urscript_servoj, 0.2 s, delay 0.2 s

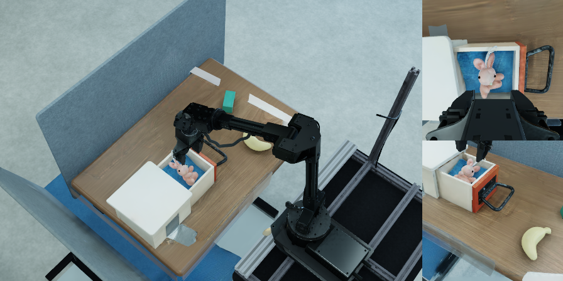R joints 11 9 11 7 66 8, 318 75 136, -1 10 -99, -2 -99 -10, 49. Camera -193 555 1238, 37 -41 -83, -74 -67 0
servoj([0.1885, 0.1549, 0.1859, 0.1262, 1.1586, 0.1339])
rq_move(32)

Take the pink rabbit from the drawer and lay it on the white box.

servoj([0.2031, 0.1817, 0.1823, 0.1478, 1.1291, 0.1022])
rq_move(36)
